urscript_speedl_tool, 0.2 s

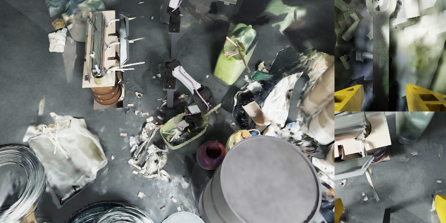R -224 1041 1457, -50 87 3, 9 1 100, 94. L 136 1690 721, -11 97 -21, -69 7 72, 44. Camera 1759, 0 89 45, 100 0 0

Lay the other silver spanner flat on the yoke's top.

speedl(in_tool([0.000, 0.000, 0.000, 0.00, 0.00, 0.00]), a=5) # right
rq_move(0) # right
speedl(in_tool([0.000, -0.002, 0.000, 0.00, 0.00, 0.00]), a=5) # left
rq_move(134) # left
